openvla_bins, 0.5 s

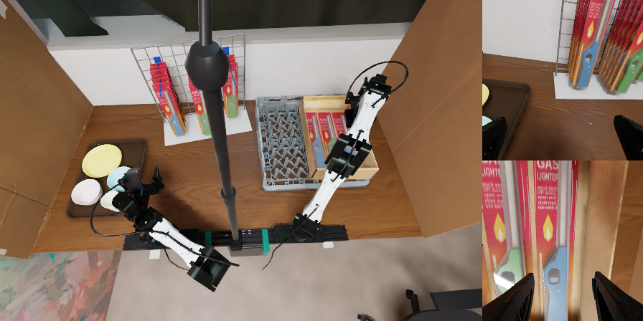R 476 -149 961, 18 30 94, 98 -12 -15, 49. L -365 43 872, -10 -79 60, 99 -16 -6, 91. Camera 976, -1 -49 -87

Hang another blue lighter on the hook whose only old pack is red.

130 129 128 121 126 130 141 128 128 128 128 128 128 255
